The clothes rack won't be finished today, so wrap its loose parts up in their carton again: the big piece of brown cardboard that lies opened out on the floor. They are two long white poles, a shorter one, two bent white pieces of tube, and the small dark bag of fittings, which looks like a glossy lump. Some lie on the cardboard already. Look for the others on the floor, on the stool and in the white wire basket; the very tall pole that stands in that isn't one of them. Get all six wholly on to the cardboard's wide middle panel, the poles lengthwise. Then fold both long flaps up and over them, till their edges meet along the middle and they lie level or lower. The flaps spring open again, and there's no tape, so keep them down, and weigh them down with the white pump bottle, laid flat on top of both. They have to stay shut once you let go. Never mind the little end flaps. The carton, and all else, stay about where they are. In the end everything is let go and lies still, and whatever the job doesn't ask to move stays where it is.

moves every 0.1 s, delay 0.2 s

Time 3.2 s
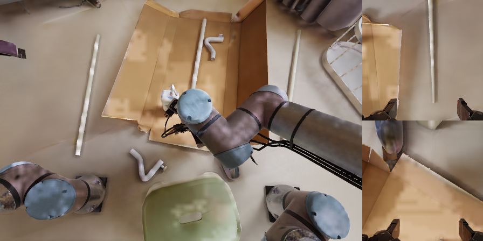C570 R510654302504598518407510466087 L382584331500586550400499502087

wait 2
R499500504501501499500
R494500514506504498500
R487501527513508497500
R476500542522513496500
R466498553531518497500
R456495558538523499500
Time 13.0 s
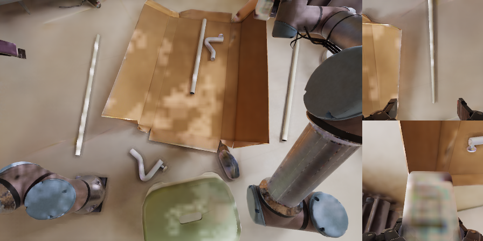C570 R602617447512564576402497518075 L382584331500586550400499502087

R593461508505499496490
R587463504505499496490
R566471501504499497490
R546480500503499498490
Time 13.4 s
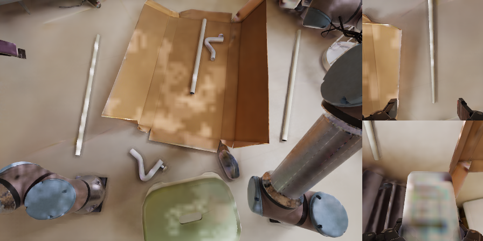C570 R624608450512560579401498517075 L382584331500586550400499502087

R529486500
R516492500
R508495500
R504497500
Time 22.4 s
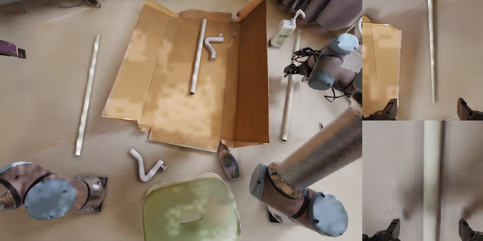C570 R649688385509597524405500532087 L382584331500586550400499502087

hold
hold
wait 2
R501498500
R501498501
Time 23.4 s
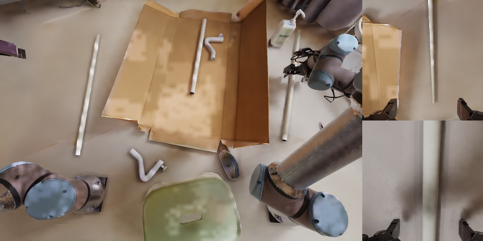C570 R649688385509597524405500532087 L382584331500586550400499502087

hold
hold
R500501499500500500460
R500501499500500500460
R500501499500500500460
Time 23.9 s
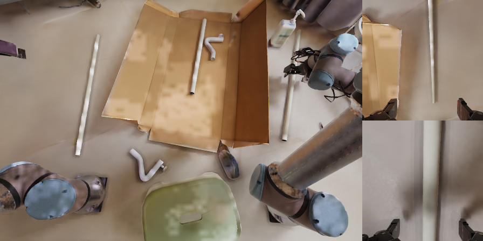C570 R649687385509597524405500532087 L382584331500586550400499502087

hold
R500501499500500501460
R500501500500500501460
R500500500500500500460
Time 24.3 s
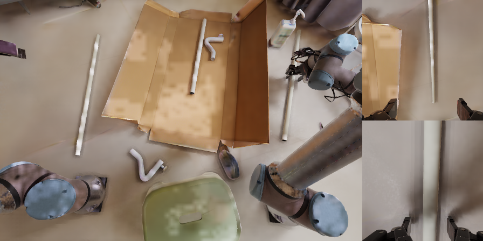C570 R649688385509597524405500532052 L382584331500586550400499502087

R500500500500500500460
R499500500500500500465
R500500500500500500479
R500500500500500500479
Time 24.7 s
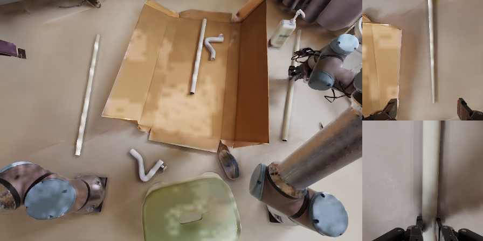C570 R649688385508597524405500532021 L382584331500586550400499502087

R500500500500500500479
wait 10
R500494502
R503476506
R506448511
R508415515
R508386515
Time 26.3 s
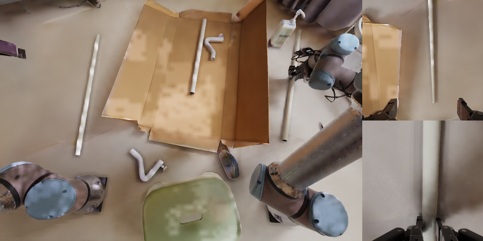C570 R649686385508597524405500532021 L382584331500586550400499502087

R505363510
R503388505
R498382498
R495384491
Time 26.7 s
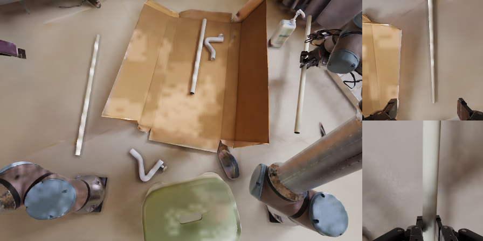C570 R651659389508597524405500532021 L382584331500586550400499502087

R492389486
R492407486
R493434489
R495460492
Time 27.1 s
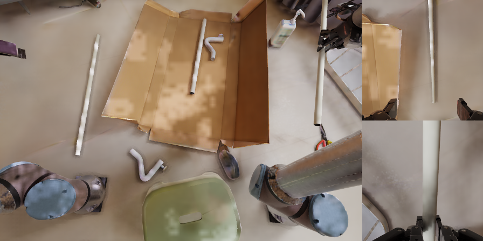C570 R650633387508597524405500532021 L382584331500586550400499502087

R497478496
R499488498
R500493500
R500496500
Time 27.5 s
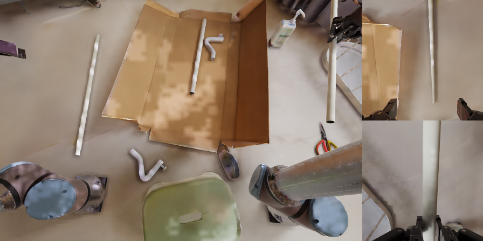C570 R649624385508597524405500532021 L382584331500586550400499502087

R500497501
hold
hold
hold
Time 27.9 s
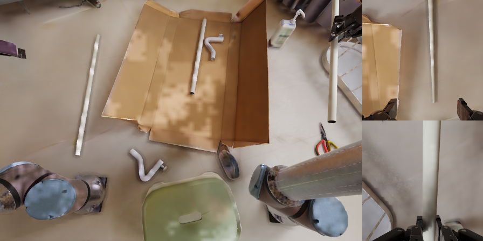C570 R649623385508597524405500532021 L382584331500586550400499502087

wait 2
R494502504
R479503515499499500490
R454505531499498500490
R422508549499496501490
R387512563498495501490
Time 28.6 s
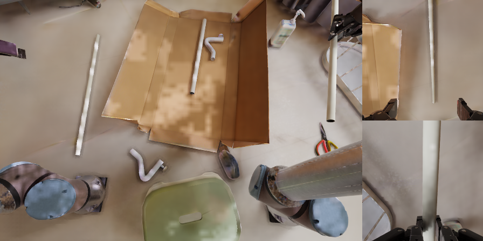C570 R646622387508597525405500532021 L382584331500586550400499502087

R402510552499496501490
R375514556498495500490
R405511540499497500490
R373516543499496500490
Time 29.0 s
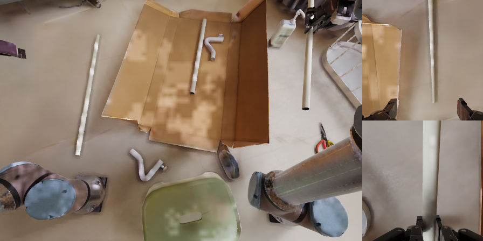C570 R623624401507597524404500528021 L382584331500586550400499502087

R400513531499497500490
R364518533499496500490
R393515523499496500490
R357520521500495500490
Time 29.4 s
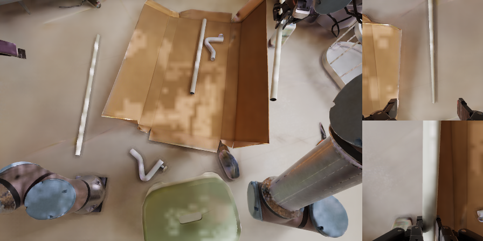C570 R596627410506597524403500526021 L382584331500586550400499502087

R389516513500496500490
R356521507500496500490
R389517503500497500490
R362522495500496500490
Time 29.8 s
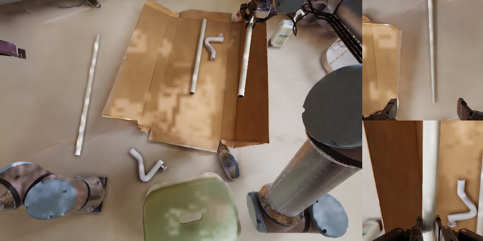C570 R566631415505597524402500522021 L382584331500586550400499502087

R395518494
R375521485500496500490
R369523478501496500490
R395519480
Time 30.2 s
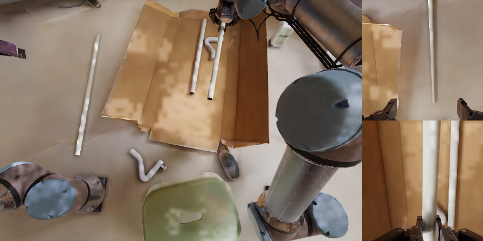C570 R536635414505597524402500519021 L382584331500586550400499502087

R401518478
R425515481
R448511486
R468508490
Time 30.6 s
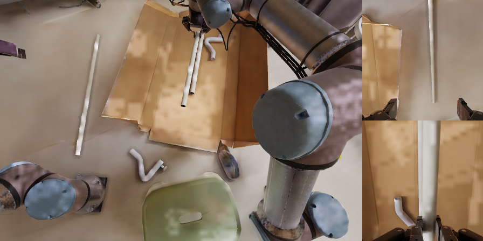C570 R510639408504597525401500517021 L382584331500586550400499502087

R483506494
R492504497
R496503499
R498503500
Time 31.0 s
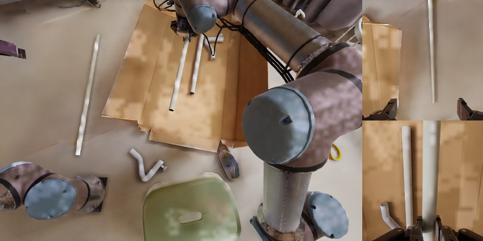C570 R503641406504597526401500516021 L382584331500586550400499502087

R500502500
hold
hold
hold
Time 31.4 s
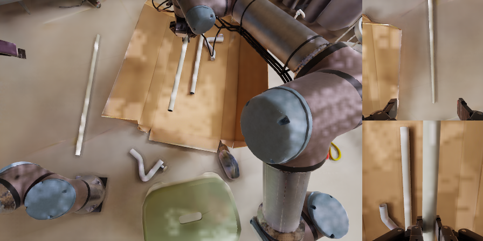C570 R502641406504597525401500516021 L382584331500586550400499502087

hold
R500514502
R497548505
R496591507
R496628504
R497610502
R499614497
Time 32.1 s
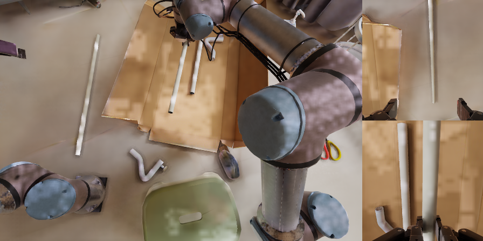C570 R502651407504597525401500516021 L382584331500586550400499502087

R500593494
R500567494
R500544495
R500524496
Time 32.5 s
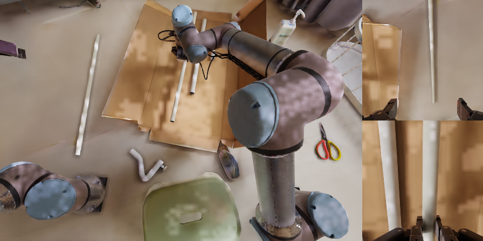C570 R501680407504597525401500516021 L382584331500586550400499502087

R500512498
R499506498
R499503499
hold
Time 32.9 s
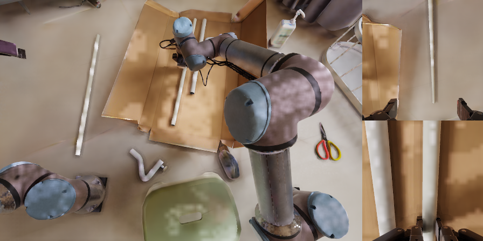C570 R501686406504597525401500516021 L382584331500586550400499502087

hold
hold
hold
R500499500500499500540
R500499500500499500540
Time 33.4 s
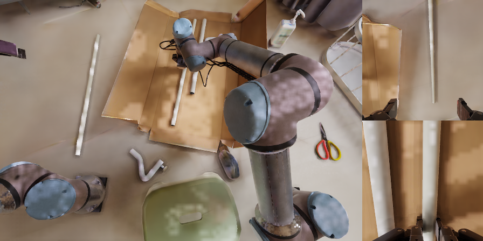C570 R501686406504597525401500517021 L382584331500586550400499502087

R499493500500499500540
R497487500500500500540
R497484501500500500540
R495478502500500500534
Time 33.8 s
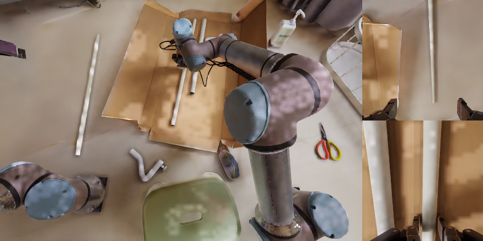C570 R501687406504597525401500516046 L382584331500586550400499502087

R495475503501500500519
R494474503501500500519
R494472503501500500511
R495476502
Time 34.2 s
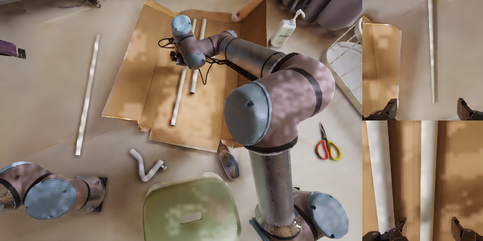C570 R500682406504597525401500516078 L382584331500586550400499502087

R497481502
R498486502
R499491502
R500493502
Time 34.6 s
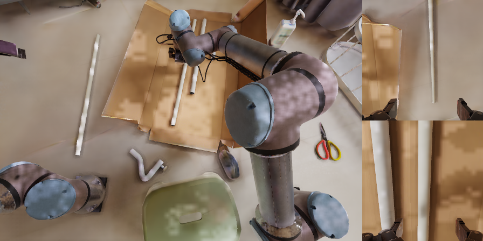C570 R499678406504597525401500515080 L382584331500586550400499502087

R500494502
R500495501
R500495501
R500496501
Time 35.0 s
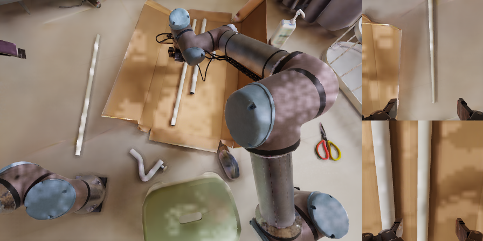C570 R499677406504597525401500515080 L382584331500586550400499502087

R500498501
hold
hold
hold
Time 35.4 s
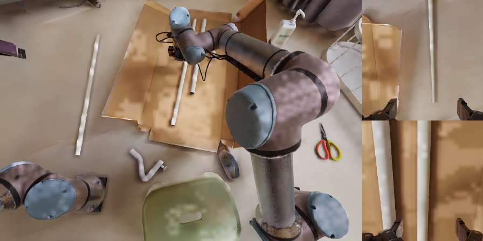C570 R499676407504597526401500516080 L382584331500586550400499502087

hold
R501499496
R502492485498499500500
R505481468496497499500
R509468446494494499500
R514457422492491498500
R520449398490489498500
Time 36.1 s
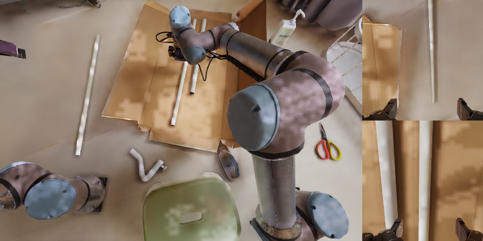C570 R499674404504597524401500515080 L382584331500586550400499502087

R527445375489487498500
R523458397491489499500
R529460382490488499500
R535464367489487499500
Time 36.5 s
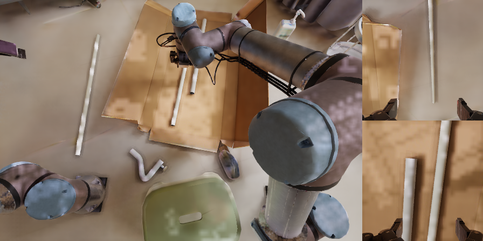C570 R505660378504599517400503505080 L382584331500586550400499502087

R529473391491489499500
R537476372489488499500
R544483358488487499500
R536489385490489499500
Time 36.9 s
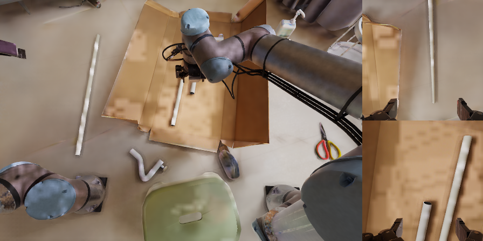C570 R512652351503600509400504495080 L382584331500586550400499502087

R543496370489488499500
R547504363489488499500
R538506390491490500500
R543512382491490500500
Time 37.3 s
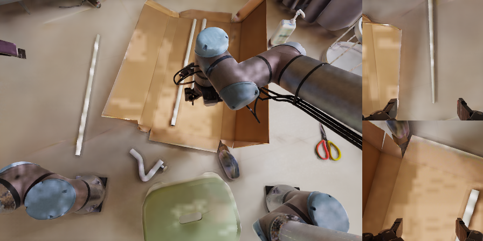C570 R522649320504600501401504485080 L382584331500586550400499502087

R544519382490490500500
R535517407492492500500
R536522407492492500500
R534524414493492500500
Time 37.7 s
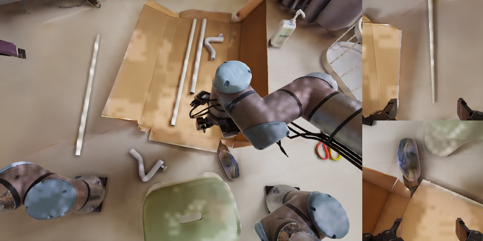C570 R533652292504600493403503477080 L382584331500586550400499502087

R531524422493493500500
R525520437495494500500
R517515457496496500500
R511510474498497500500
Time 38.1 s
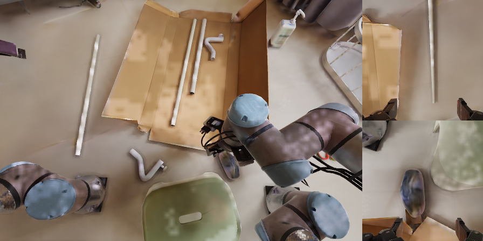C570 R541657273505599488404501471080 L382584331500586550400499502087

R506506486
R503503493
R501502496
R501501498
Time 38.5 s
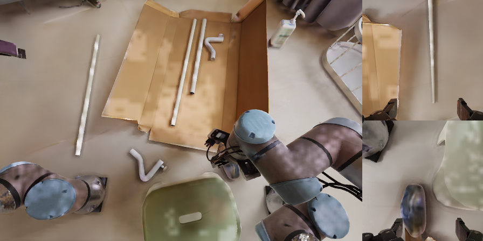C570 R543659267505599487405501469080 L382584331500586550400499502087

hold
hold
hold
hold
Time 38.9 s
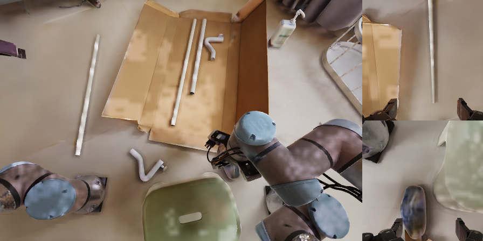C570 R543659267505599487405501468080 L382584331500586550400499502087

hold
R505506502503501501500
R515518504510501504500
R526530507518501506500
R528532507520501507500
R523526506516500505500
R515517504511500503500
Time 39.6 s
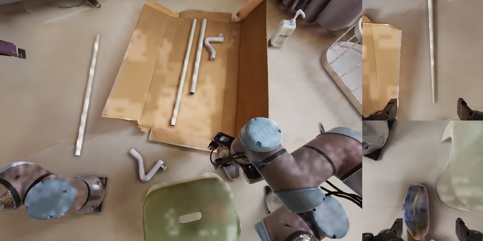C570 R547664267502600495405500469080 L382584331500586550400499502087

R509510502506500502500
R505505501503500501500
R502502501
hold
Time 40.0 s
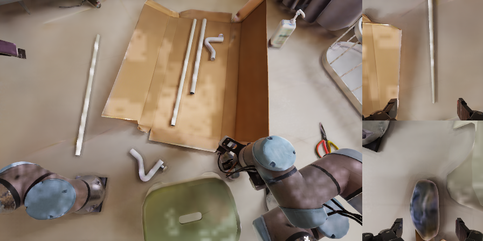C570 R551668268499600504405500469080 L382584331500586550400499502087

hold
hold
hold
R500505501
